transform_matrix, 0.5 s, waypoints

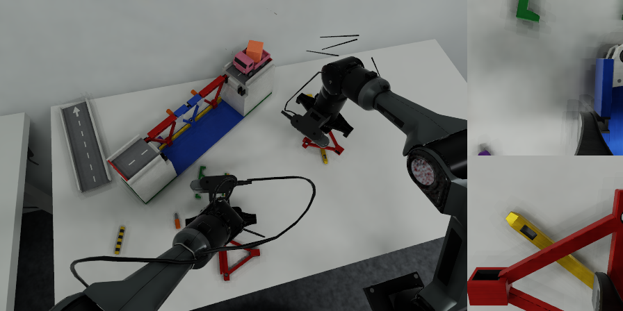R 425 -248 53, -1 0 -100, 84 54 -1, 18. L 273 35 26, 25 -5 -97, -19 -98 1, 37. Camera 98 54 740, 41 -11 -90, -26 -97 0
right matrix: -0.535 0.845 -0.006 0.425 0.845 0.535 0.001 -0.248 0.004 -0.005 -1.000 0.053; gripper: 0.018
left matrix: 0.950 -0.189 0.250 0.273 -0.181 -0.982 -0.054 0.035 0.256 0.006 -0.967 0.026; gripper: 0.037

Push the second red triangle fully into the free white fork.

right matrix: -0.529 0.848 -0.012 0.425 0.849 0.529 -0.007 -0.248 0.000 -0.014 -1.000 0.053; gripper: 0.004
left matrix: 0.954 -0.178 0.241 0.273 -0.175 -0.984 -0.037 0.038 0.244 -0.006 -0.970 0.016
